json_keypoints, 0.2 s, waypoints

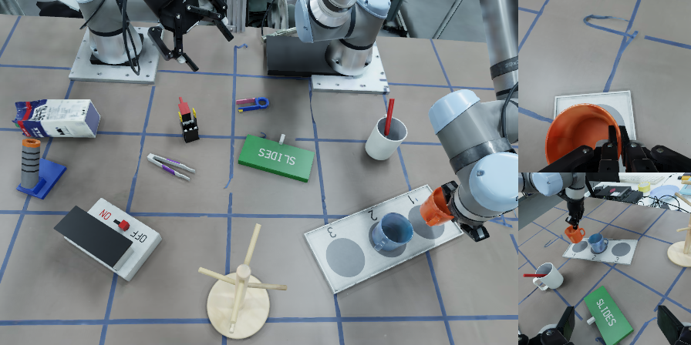R 363 -39 327, 43 66 -62, 67 -69 -27, 88. L 597 496 117, -20 39 -90, 94 32 -7, 6. Camera 881 -1 772, -51 8 -86, 2 100 8
{"right": {"points": [311.4, -118.2, 401.8, 326.7, -2.0, 342.0, 399.2, -76.6, 313.0]}, "left": {"points": [621.3, 449.3, 224.8, 609.3, 499.8, 115.8, 584.5, 491.3, 117.8]}}

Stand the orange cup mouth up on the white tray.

{"right": {"points": [311.4, -118.3, 401.7, 326.6, -2.1, 341.9, 399.2, -76.7, 312.9]}, "left": {"points": [621.9, 459.7, 204.3, 603.9, 512.1, 97.3, 585.3, 504.9, 98.8]}}
